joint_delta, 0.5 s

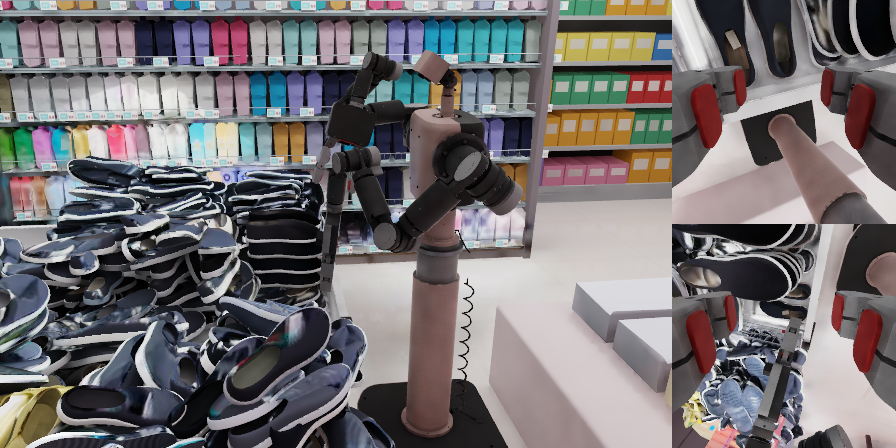R joints -3 110 -144 101 69 -122 12, 342 -75 470, 30 22 -93, -95 -3 -31, 106. L joints -129 -103 138 -104 -34 118 -61, 381 112 231, 5 -31 -95, -22 -93 29, 85. Camera 525 1774 1015, -10 -93 -34, -99 10 0

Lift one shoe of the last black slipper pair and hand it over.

R500500500500500500500499 L667500606538777397469501
